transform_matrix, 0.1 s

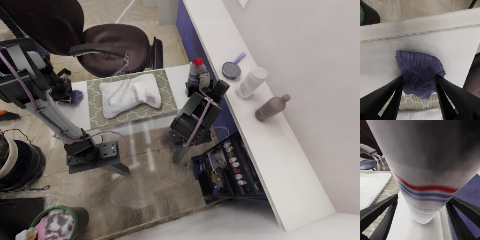R 243 -308 113, 92 14 -35, 15 -99 -1, 89. L 320 332 24, 0 0 -100, 100 -6 0, 59. Camera -209 -23 780, 35 -21 -91, -25 -96 13
right matrix: 0.350 0.148 0.925 0.243 0.043 -0.989 0.142 -0.308 0.936 -0.010 -0.353 0.113; gripper: 0.089
left matrix: 0.058 0.998 -0.004 0.320 0.998 -0.058 -0.003 0.332 -0.003 -0.004 -1.000 0.024; gripper: 0.059

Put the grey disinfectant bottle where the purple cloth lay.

right matrix: 0.295 0.185 0.938 0.246 0.040 -0.983 0.181 -0.309 0.955 -0.016 -0.297 0.120; gripper: 0.090
left matrix: 0.058 0.998 -0.005 0.320 0.998 -0.058 -0.003 0.332 -0.003 -0.004 -1.000 0.024; gripper: 0.060
